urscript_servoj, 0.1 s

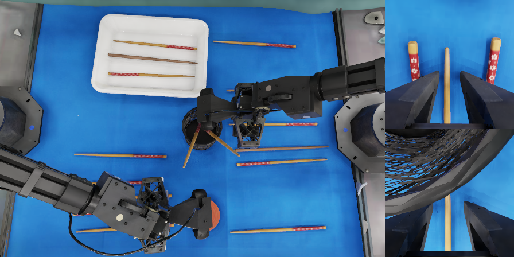R joints -5 14 33 1 43 -7, 24 -133 12, 0 0 -100, 100 3 0, 28. L joints -27 28 7 0 54 -31, -197 76 12, 0 1 -100, -100 -8 0, 19. Camera -133 2 665, 21 -1 -98, 2 -100 2
servoj([-0.0802, 0.2448, 0.5675, 0.0221, 0.7582, -0.1198]) # right
rq_move(146) # right
servoj([-0.4701, 0.4945, 0.1202, -0.0018, 0.9464, -0.5401]) # left
rq_move(182) # left

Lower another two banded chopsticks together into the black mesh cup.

servoj([-0.0799, 0.2456, 0.5623, 0.0212, 0.7640, -0.1142]) # right
rq_move(208) # right
servoj([-0.4613, 0.4963, 0.1242, -0.0018, 0.9412, -0.5311]) # left
rq_move(210) # left
